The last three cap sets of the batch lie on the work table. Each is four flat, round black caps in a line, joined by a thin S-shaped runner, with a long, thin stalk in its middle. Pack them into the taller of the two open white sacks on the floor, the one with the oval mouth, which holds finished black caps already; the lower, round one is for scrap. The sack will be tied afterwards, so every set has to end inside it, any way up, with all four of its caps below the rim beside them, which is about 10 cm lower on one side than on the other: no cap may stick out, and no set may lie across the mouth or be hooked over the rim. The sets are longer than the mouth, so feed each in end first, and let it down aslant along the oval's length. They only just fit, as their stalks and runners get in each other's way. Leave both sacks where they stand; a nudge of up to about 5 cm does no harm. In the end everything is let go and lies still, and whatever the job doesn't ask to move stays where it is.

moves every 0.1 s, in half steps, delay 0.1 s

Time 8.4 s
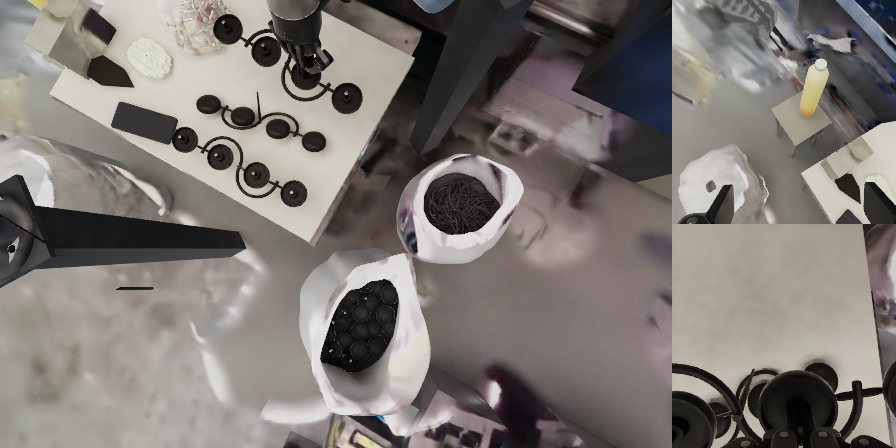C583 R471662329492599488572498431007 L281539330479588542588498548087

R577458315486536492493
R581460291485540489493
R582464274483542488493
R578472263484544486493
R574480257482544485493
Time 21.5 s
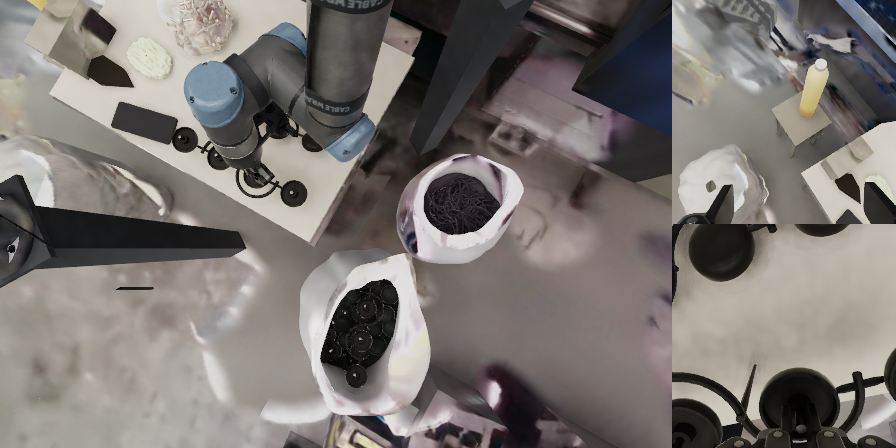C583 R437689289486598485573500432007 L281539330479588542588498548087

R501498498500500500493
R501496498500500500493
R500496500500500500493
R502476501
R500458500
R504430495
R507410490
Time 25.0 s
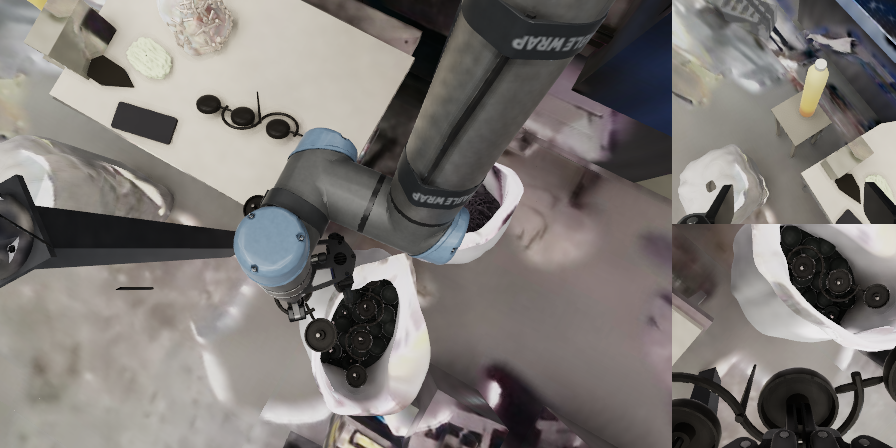C583 R468666224488596474518476404007 L281539330479588542588498548087

R590548310482558481493
R585552321484554482493
R582554333483552484493
R571552352487546485493
R562550372488540488493
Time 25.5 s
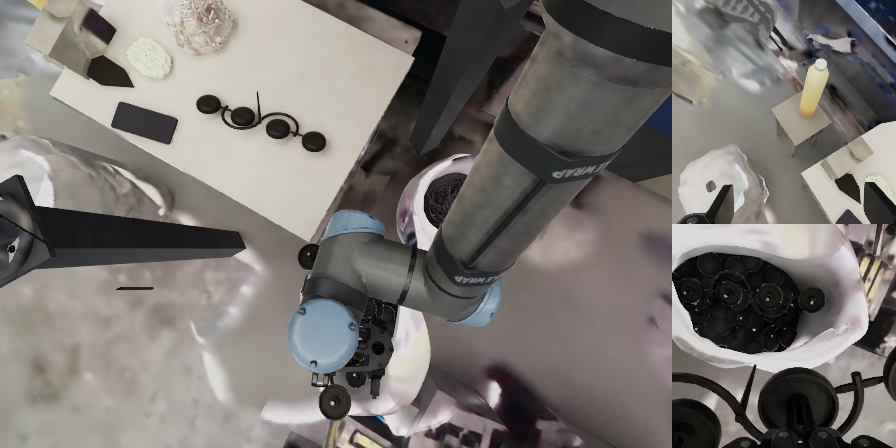C583 R481673197489594469488468406007 L281539330479588542588498548087

R550542400492532490493
R538534421493524492493
R526524448496516494493
R517516468497510497493
R507512484499506497493
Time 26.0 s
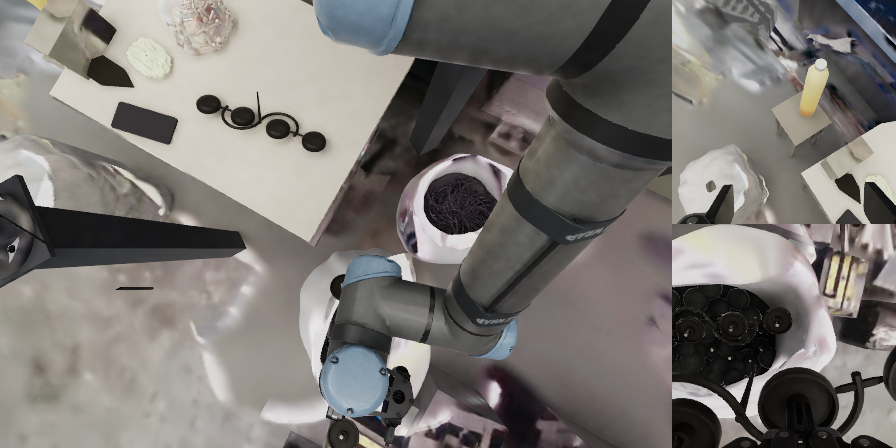C583 R487678184488593466473465410007 L281539330479588542588498548087

R504508491
R502506496
R501506498
R500506500
R500506500
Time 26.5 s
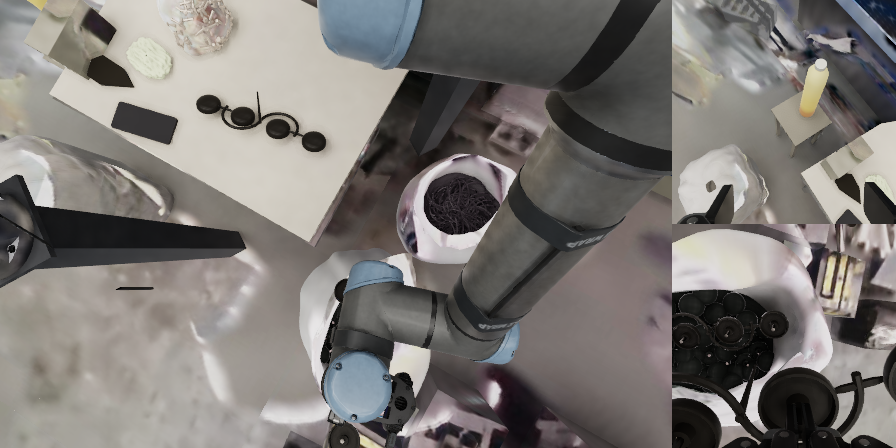C583 R487679183488593466472464411007 L281539330479588542588498548087

R502504501
R500504500
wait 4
R511510490493504497493
R522518479483508494493
R537542466470510489493
R551566459459512484493
R549602469461506480493
R545630483462500476493
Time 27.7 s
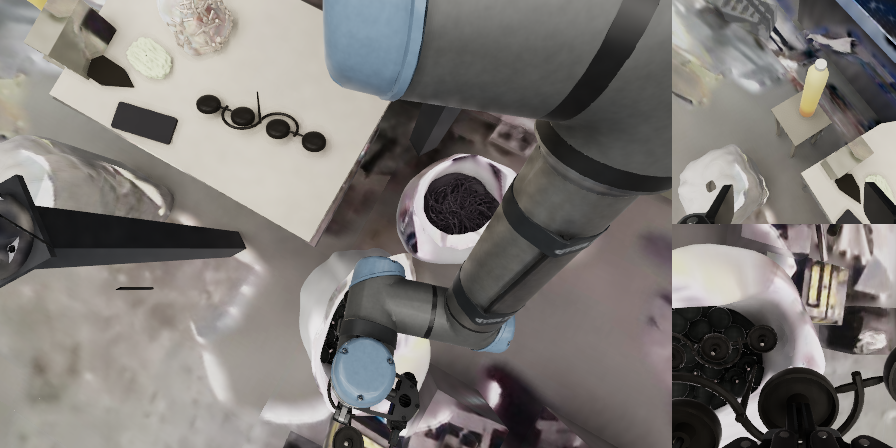C583 R492684179491589455466455417007 L281539330479588542588498548087

R533652504469492477493
R520662518475488478493
R511658529480488480493
R507650534486490483493
R503636532492492483493
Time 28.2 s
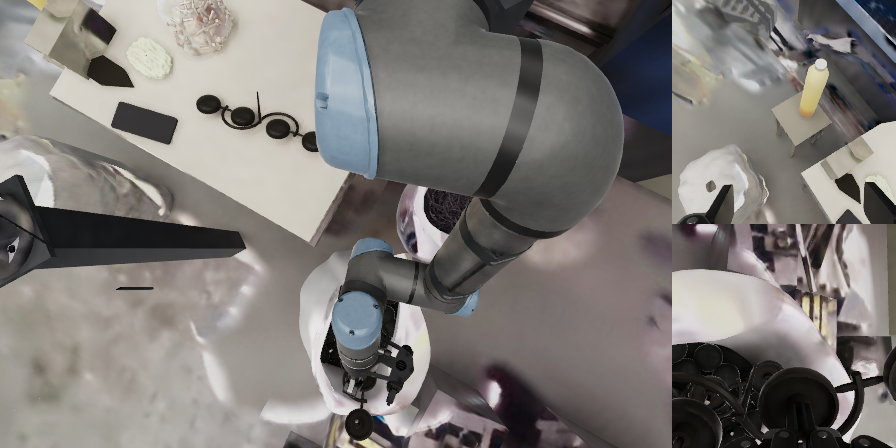C583 R496707180503582443464448423007 L281539330479588542588498548087

R502626529496494485493
R501610522499496487493
R501596518502498490493
R501582513504498491493
R500574509506500492493
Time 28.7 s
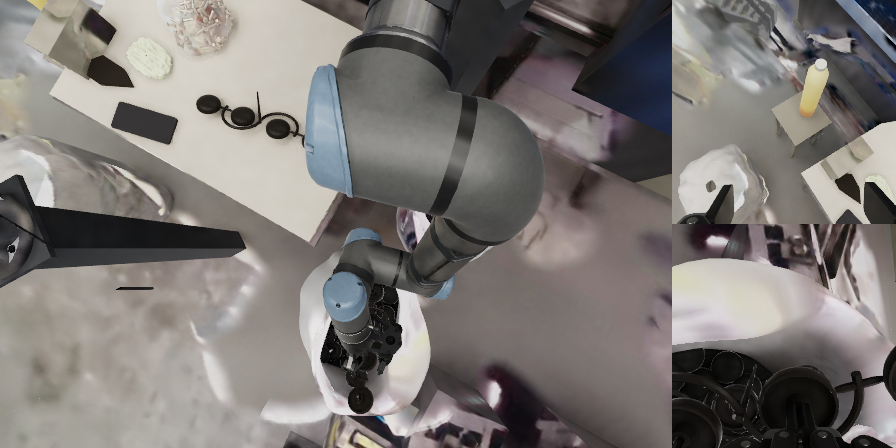C583 R496725184510581443462450422007 L281539330479588542588498548087

R501568507508500493493
R500564504510500493493
R501562503511500494493
R502560501513502495493
R502560501513502495493
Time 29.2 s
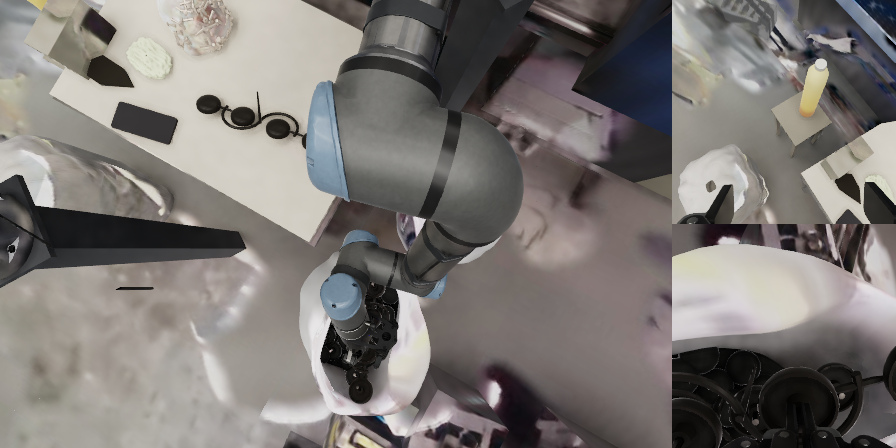C583 R496735184513583447460455420007 L281539330479588542588498548087

R503560499516502494493
R503556499515502496493
R503554497513502495493
R503538497511500496493
R501526498508500497493
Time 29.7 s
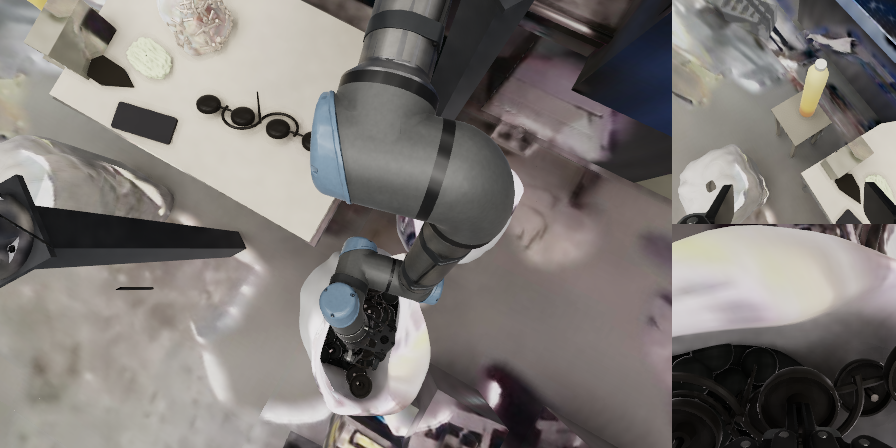C583 R497743184515587453458462417007 L281539330479588542588498548087

R501514498
R501508498
R500504500
hold
hold
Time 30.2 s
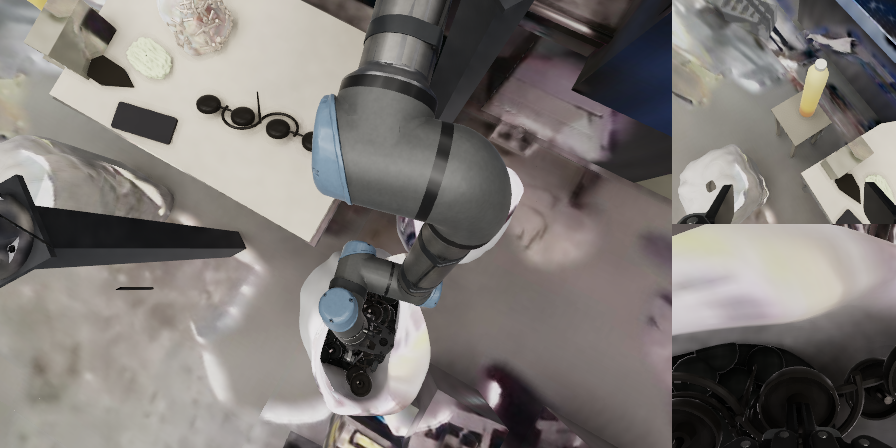C583 R497745184516588455458464417007 L281539330479588542588498548087

hold
hold
R500500500500500500521
R500500500500500500521
R500500500500500500521
R500500500500500500521
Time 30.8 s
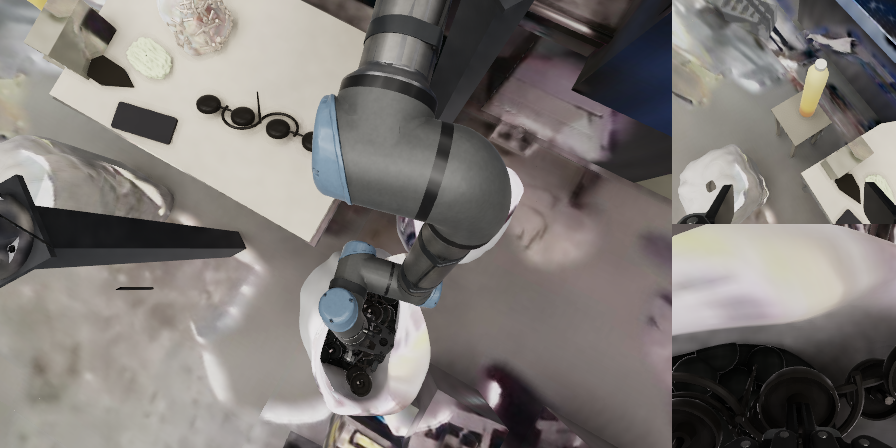C583 R497745184516588455458464416018 L281539330479588542588498548087

R500500500500500500510
hold
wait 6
R508478506
R519458511
R535422520
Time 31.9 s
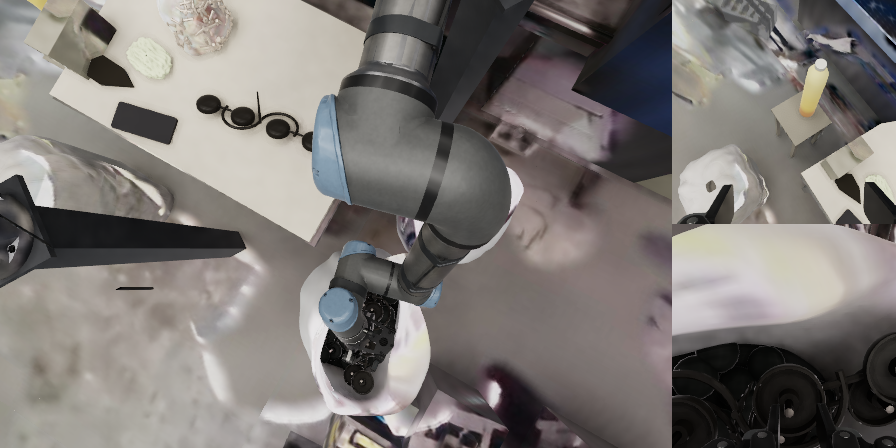C583 R497745185516588455458465416028 L281539330479588542588498548087

R547390521
R563352531
R577322539
R579298549499498502500
R579282558
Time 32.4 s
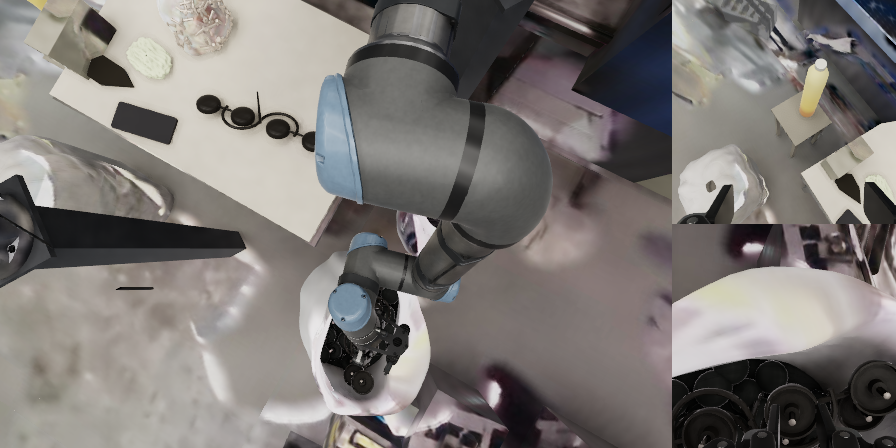C583 R506725189516588455458465416028 L281539330479588542588498548087

R542278578501486503500
R507276597504476502500
R467290621505466502500
R440304644505460502500
R419330665506456501500
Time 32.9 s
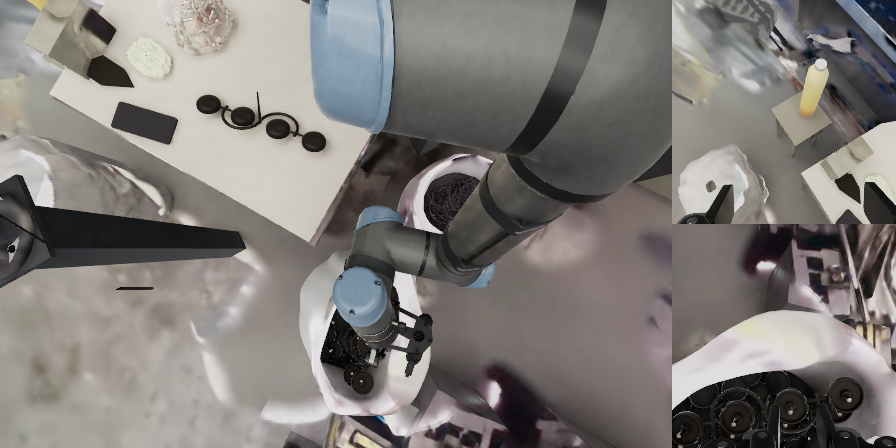C583 R508693202519589458468466412028 L281539330479588542588498548087

R405352681506454501500
R396382697506452501500
R389404707504452500500
R385430716504452500500
R381448721503452497500
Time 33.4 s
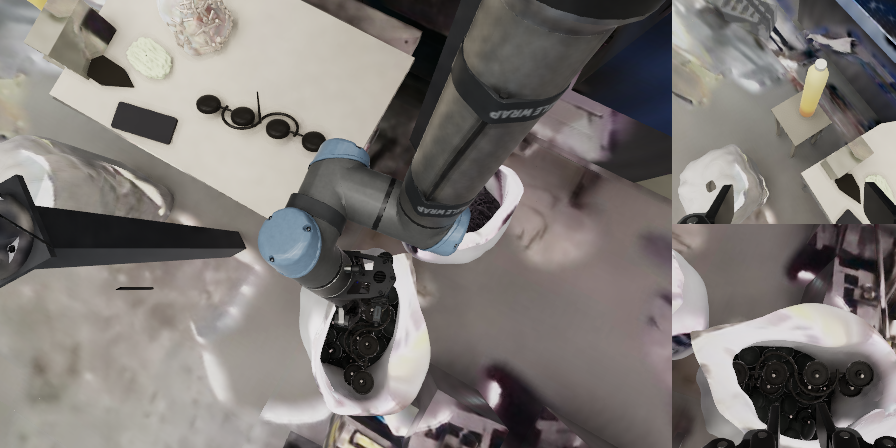C583 R493675230528590467491469405028 L281539330479588542588498548087

R379460724503454497500
R378468726503454497500
R378476726503454497500
R378480726503454497500
R378490726502454496500
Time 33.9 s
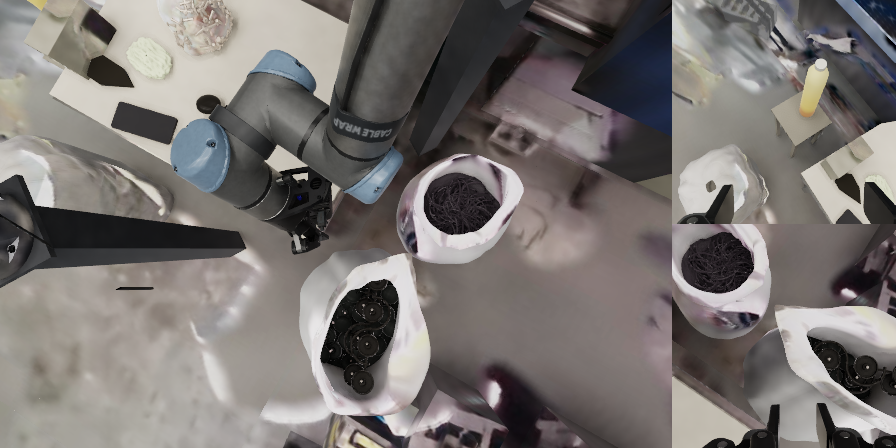C583 R475670264536591477513471405028 L281539330479588542588498548087

R377496725502456496500
R380506718500458496500
R382514712500458496500
R387524706500460496500
R391534703501462494500
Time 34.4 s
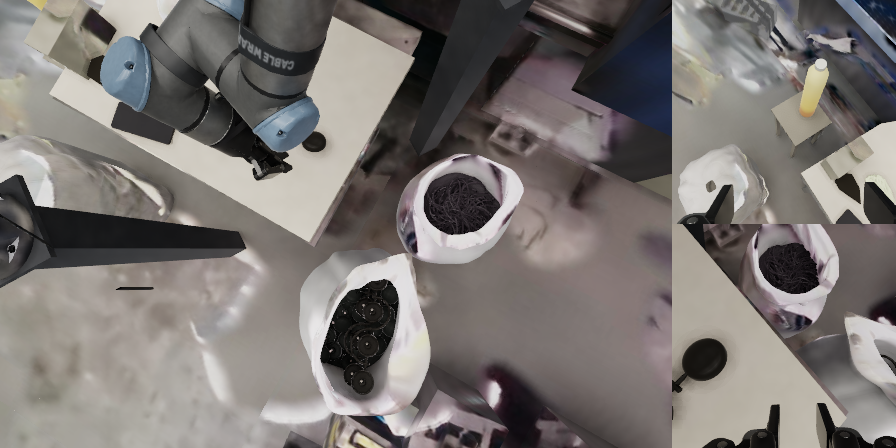C583 R456670296542590487534471410028 L281539330479588542588498548087

R394540696501464494500
R398546689501466494500
R408546669501470494500
R418544652501472494500
R435536620500478496500
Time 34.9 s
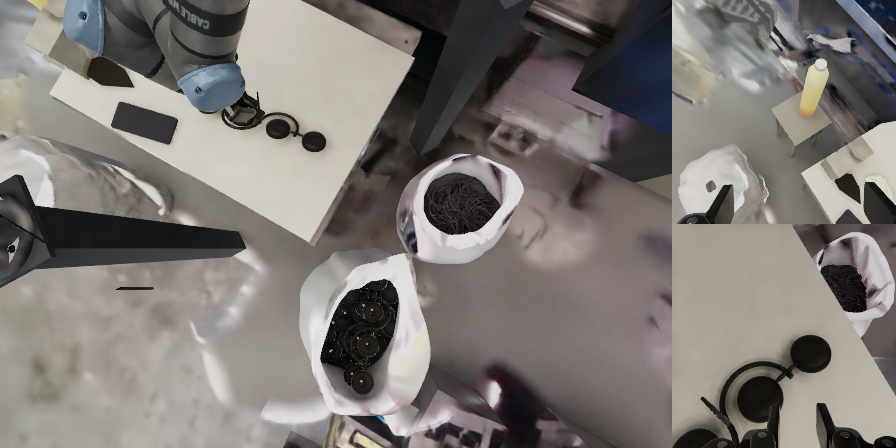C583 R441677324546589495548470418028 L281539330479588542588498548087

R450530596500482496500
R467520564501488498500
R480512539501494498500
R490506522
R495502511
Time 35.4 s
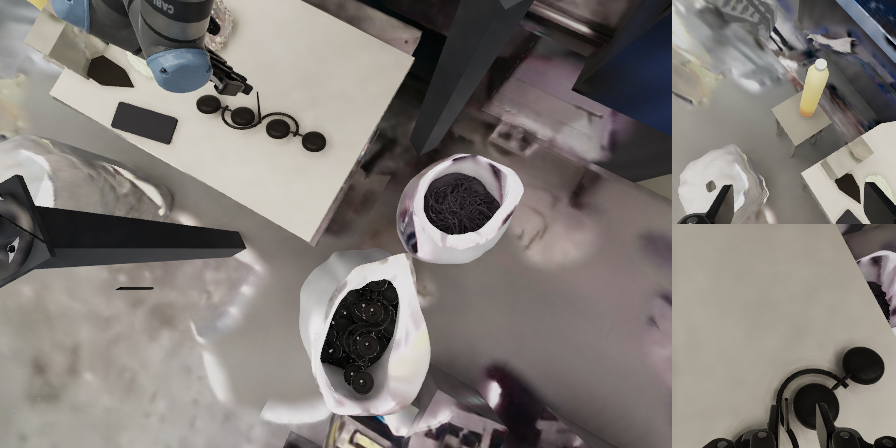C583 R435680335548588498553469421028 L281539330479588542588498548087

R498502505
R498500504
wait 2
R503518499500496500500
R506534496503494499500
R510550493503494499500
R514560489503494499500
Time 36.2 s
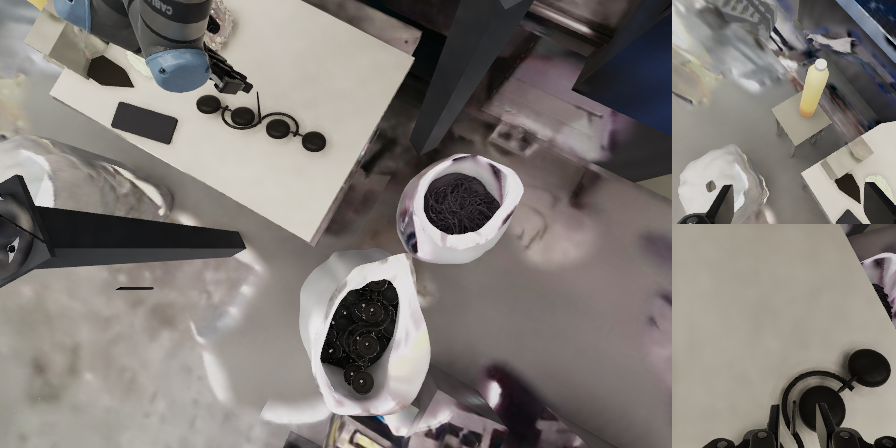C583 R435683336548588499554469422028 L281539330479588542588498548087

R517566488
R517568486
R517564488
R518560489
R512540492500500500471
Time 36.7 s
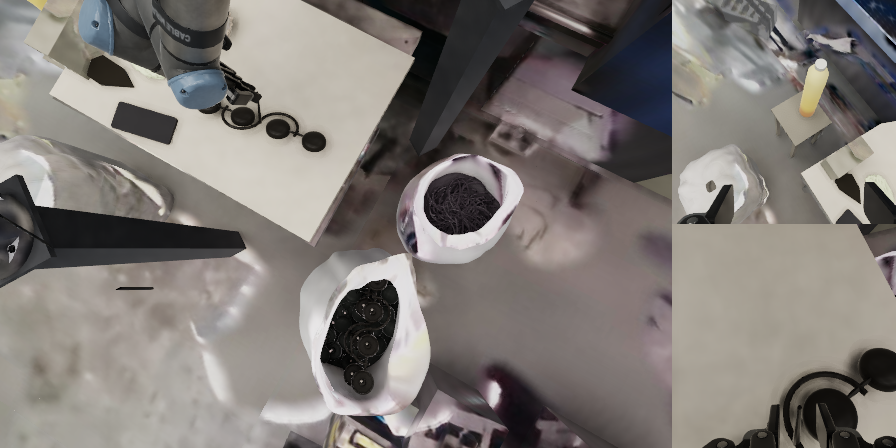C583 R437692334548587501556470423028 L281539330479588542588498548087

R509522495500500500471
R503508497500500500471
R503498499
R500496500500500500487
R500494500500500500495
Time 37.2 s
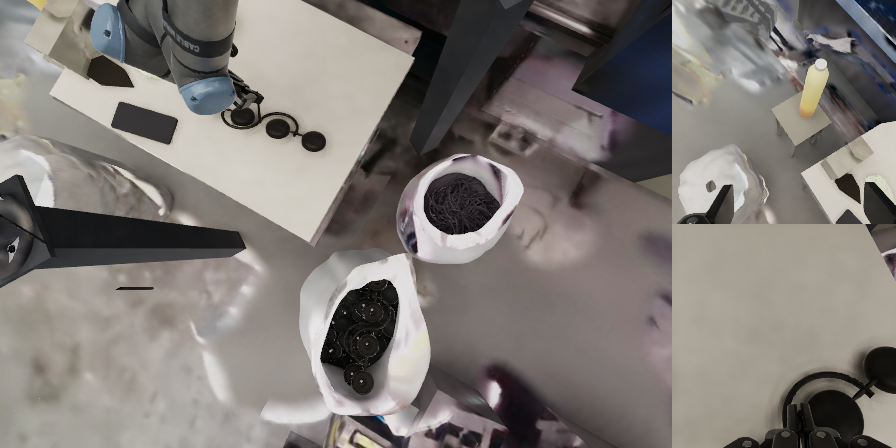C583 R438695333548587501556470423005 L281539330479588542588498548087

R500494500500500500495
R500494500500500500495
R500474500
R501456498
R506422487
R511394476
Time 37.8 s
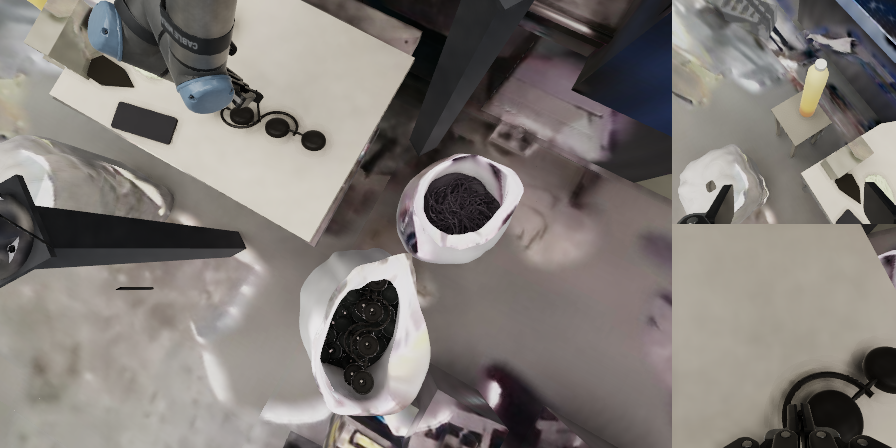C583 R438692333549587501556470423005 L281539330479588542588498548087

R517380468
R519374463
R517390466
R516408470
R512436479
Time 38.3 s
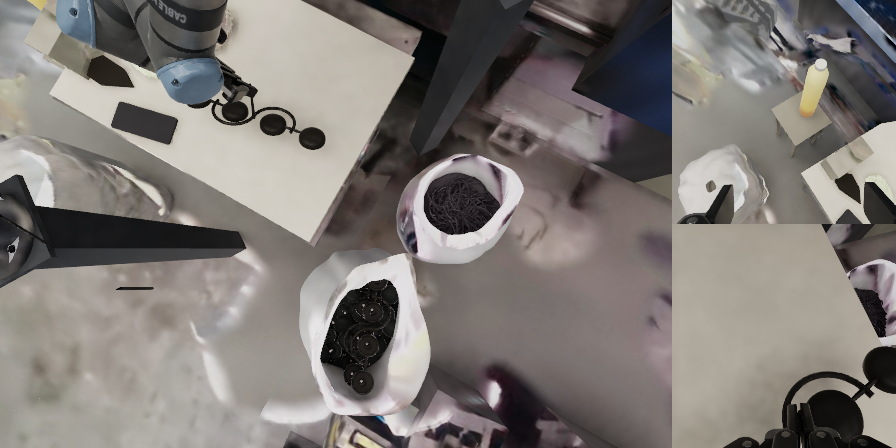C583 R440675329549587501556470423005 L281539330479588542588498548087

R507460485
R504478491
R502488495
R502494496
hold
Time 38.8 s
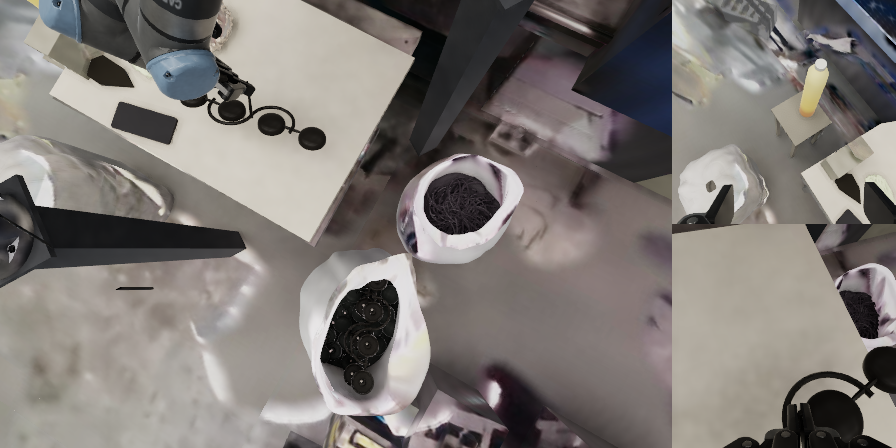C583 R441670327549587501556470423005 L281539330479588542588498548087

hold
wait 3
R507498485498494504495
R513494466496488509495
R527488435493476516495
R537482409489466524495
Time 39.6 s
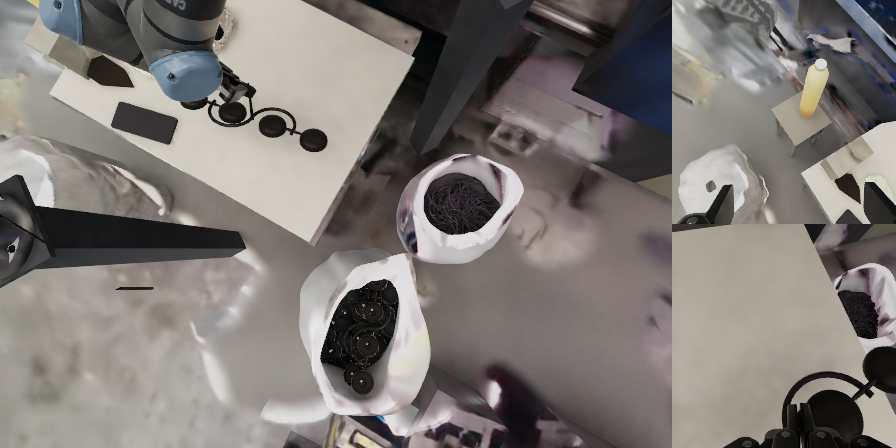C583 R442669325547588501558470424005 L281539330479588542588498548087

R550478374487456529495
R561474350486446535495
R568476329485440539495
R574476316486436542495
R577480309485434544495
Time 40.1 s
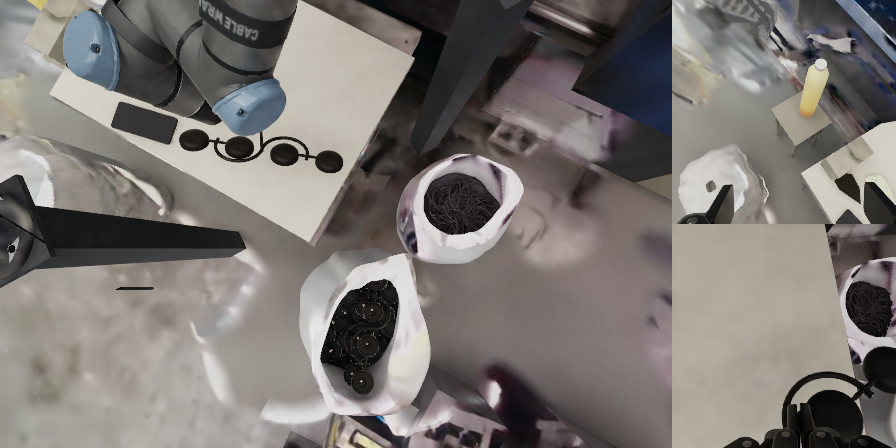C583 R451666304530595505580477444005 L281539330479588542588498548087

R579484305487432544495
R578490303489432543495
R578496303492432542495
R574502305495434541495
R574506307496436542495
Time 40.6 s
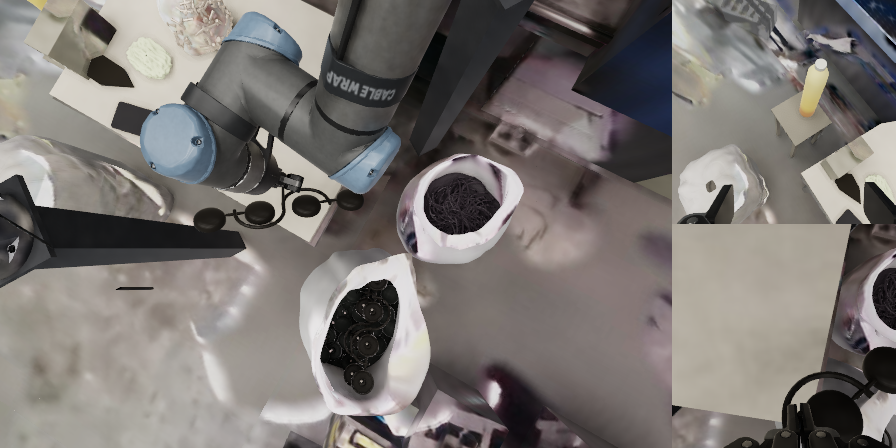C583 R462664274506600506597495476005 L281539330479588542588498548087

R573514309499436541495
R573518309502436540495
R571524308503438541495
R571528308506438540495
R570534310508438541495
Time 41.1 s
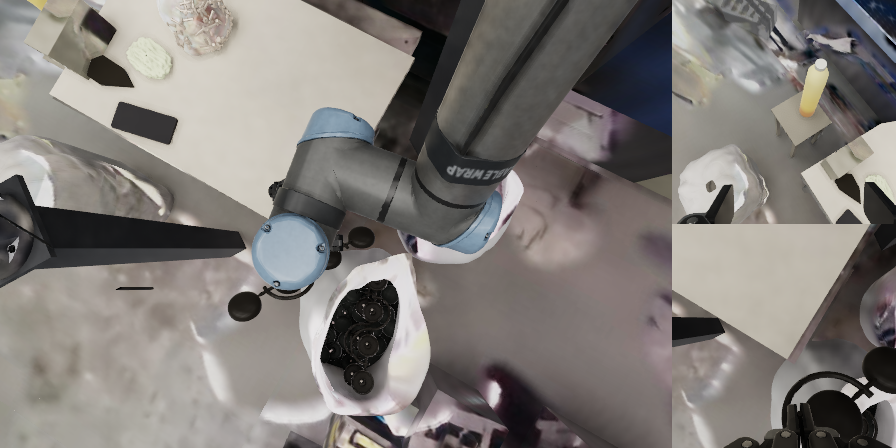C583 R473666246484599504598516509005 L281539330479588542588498548087

R568538309508440541495
R568544311511440540495
R568546311512440541495
R563546320513444539495
R562546328511446538495
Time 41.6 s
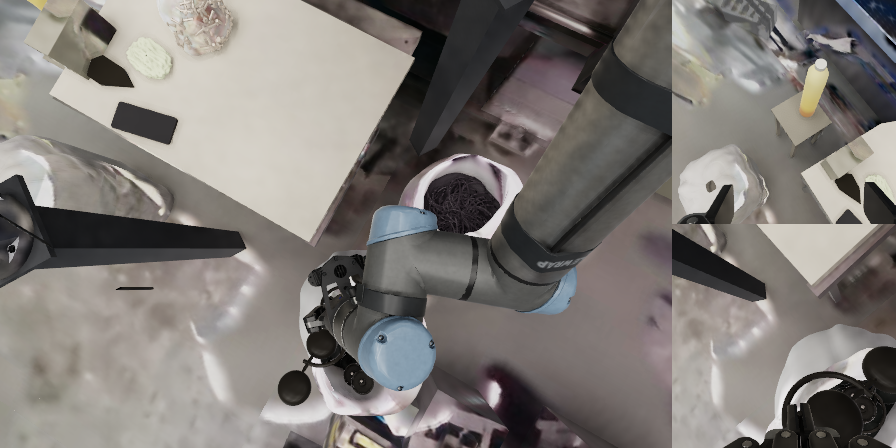C583 R483672218463593501585534540005 L281539330479588542588498548087

R555542349511454534495
R548538368511460529495
R538530396509468524495
R530526419507474519495
R519518447505482513495
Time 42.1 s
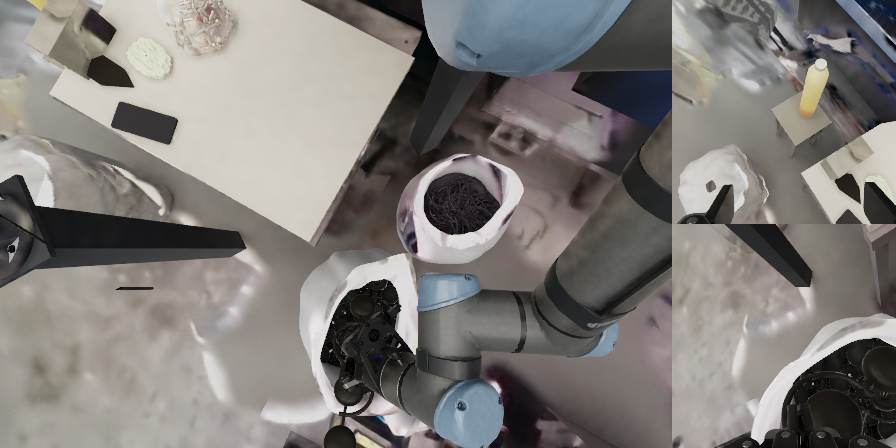C583 R490677197449586496569543558005 L281539330479588542588498548087

R510512467503490508495
R506508483502494505495
R502506490
R500504496
R498504499
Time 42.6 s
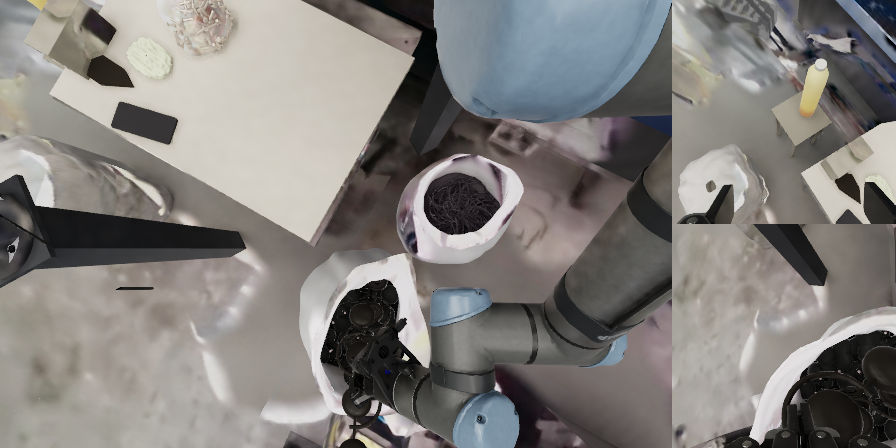C583 R492678193447584494564545562005 L281539330479588542588498548087

R498504499
R497504501
R497504501
R497504501
R498504499
R498504499
R498504499
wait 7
R500522504497500501495
R501546507496500500495
R503588512490502502495
R505624518489502504495
R505654524489502506495
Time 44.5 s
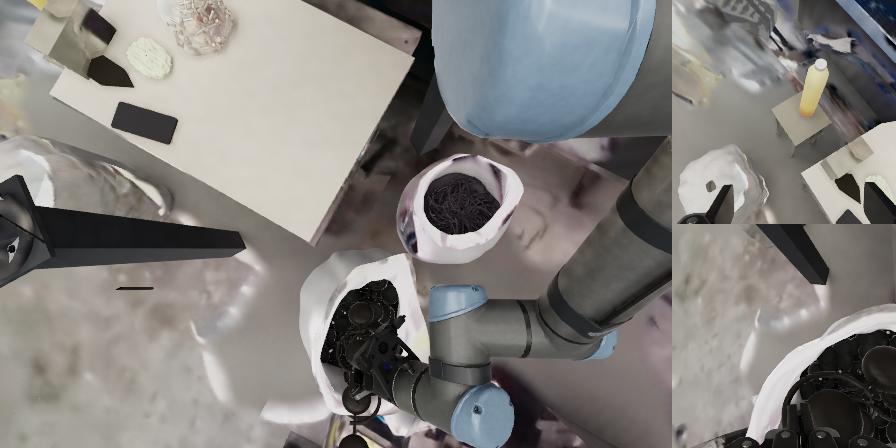C583 R491685194446584493564547561005 L281539330479588542588498548087

R502674529488504508495
R498674534488504508495
R493670536489504506495
R491654535491502505495
R486640535492502503495
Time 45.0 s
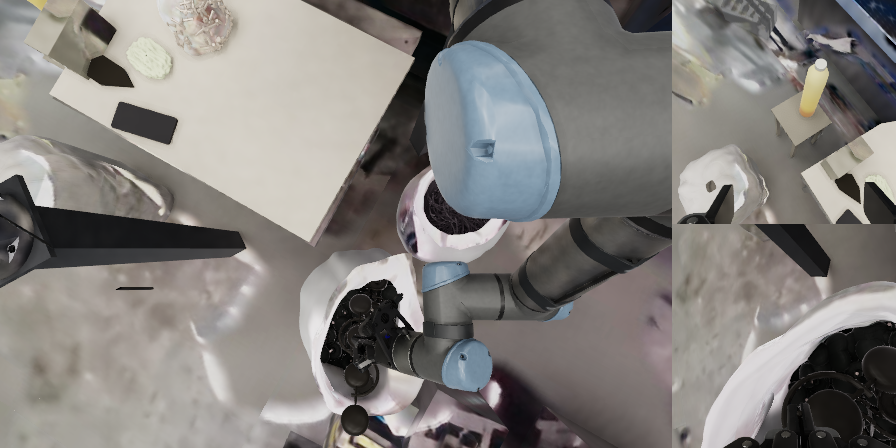C583 R491711198443581489563552557005 L281539330479588542588498548087

R485622533
R483606528497500501495
R482590525
R482578520502498501495
R484570517504498500495
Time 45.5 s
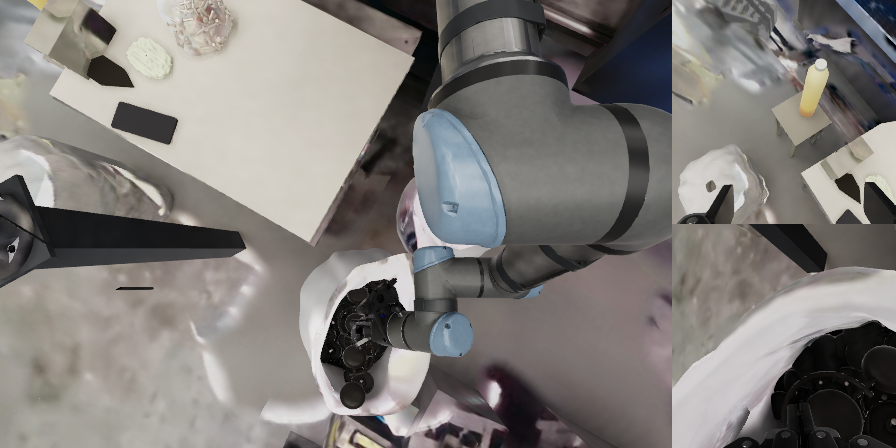C583 R489728203442580488563554556005 L281539330479588542588498548087

R483566514507498499495
R483562512508496497495
R483562512511496496495
R484558510511496494495
R483554508511496494495
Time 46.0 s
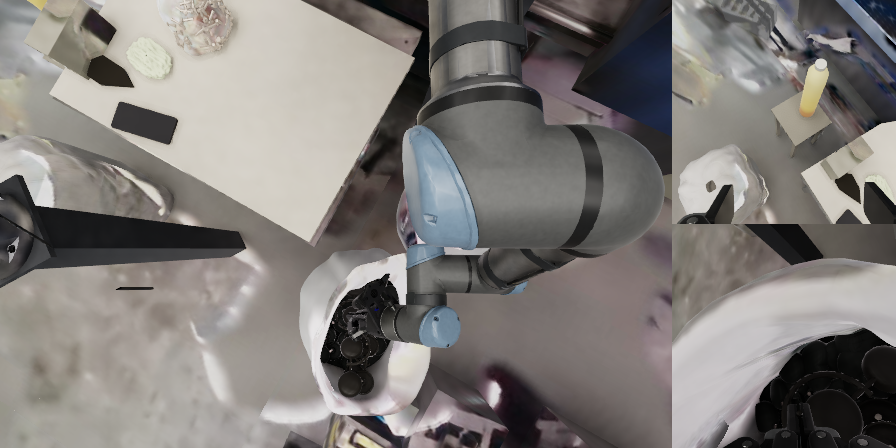C583 R486737205443581490562551560005 L281539330479588542588498548087

R489540506509496495495
R492526503506498496495
R495514502
R497508501
R499504502
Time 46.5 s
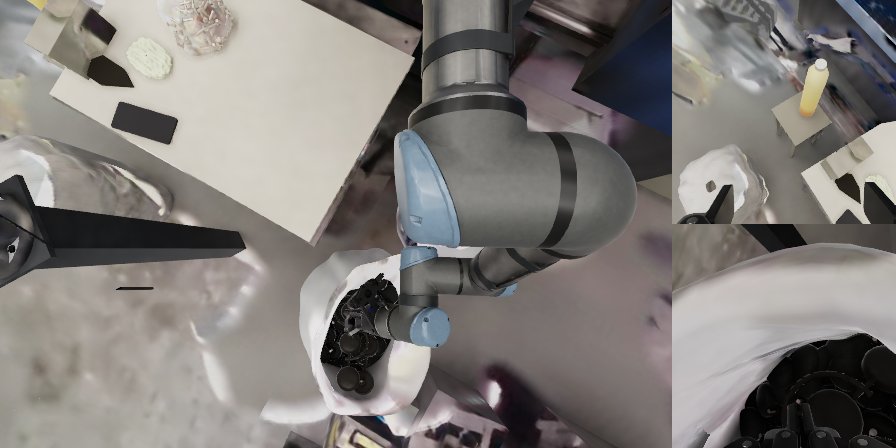C583 R485742205445583492562547562005 L281539330479588542588498548087

hold
hold
hold
R500500500500500500523
R500500500500500500523
R500500500500500500523
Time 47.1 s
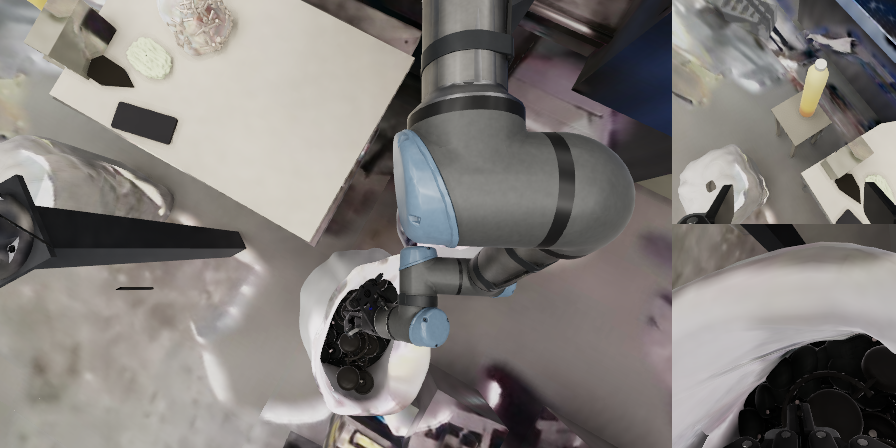C583 R485742206445583493562547562005 L281539330479588542588498548087

R500500500500500500523
R500500500500500500510
hold
hold
hold
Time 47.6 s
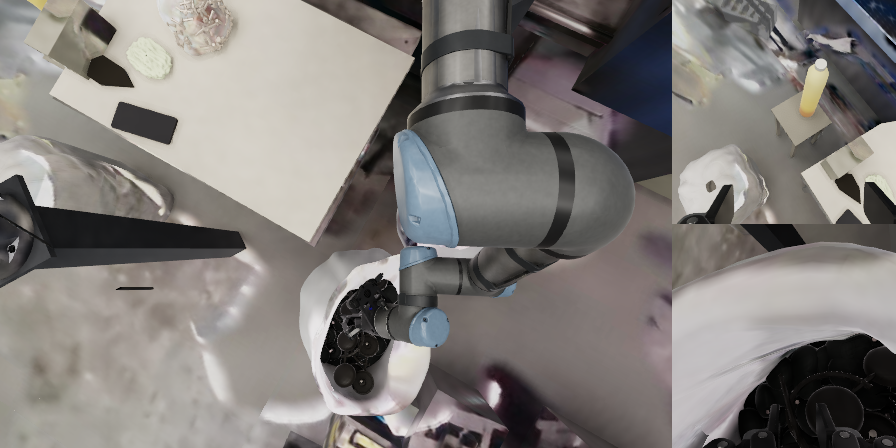C583 R485742206445583493562547562028 L281539330479588542588498548087

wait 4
R513482501
R527462503
R548432506
R565402503
R586368508
R602340511
R618318511
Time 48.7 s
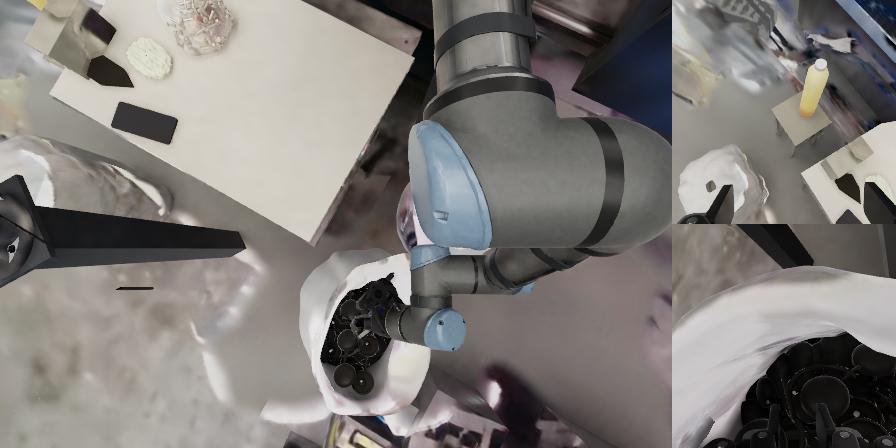C583 R493730207445583493562547562028 L281539330479588542588498548087

R626302508
R622300496
R615302484
R597322474
R584342470
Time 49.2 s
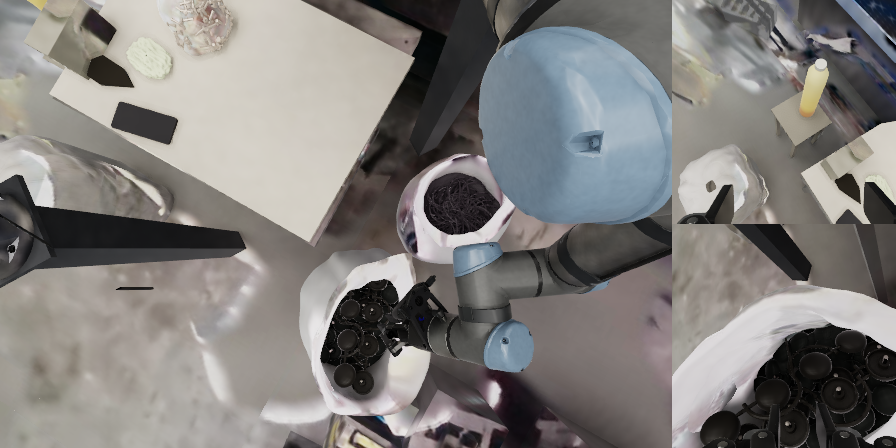C583 R511701206445583493562547562028 L281539330479588542588498548087

R565372472
R552398477
R534430483
R522456490
R512474492
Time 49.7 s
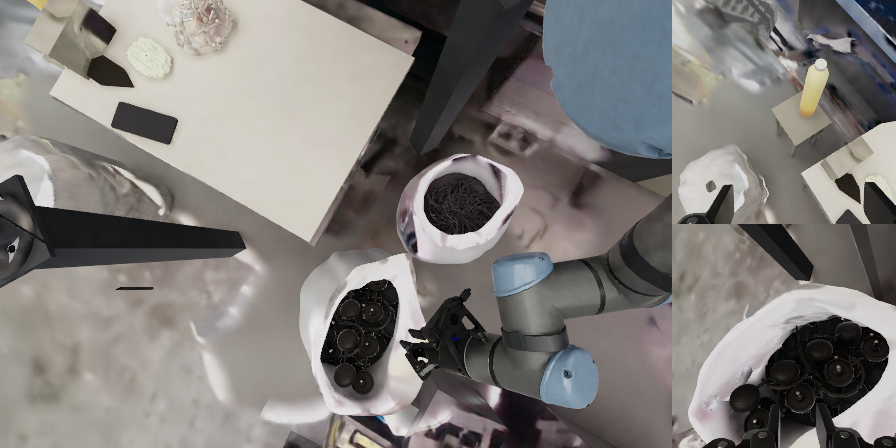C583 R519686203445583493562547562028 L281539330479588542588498548087

R506486496
R503492497
R503494497
R503494497
R503494497
R503494497
R502494496
R501496498
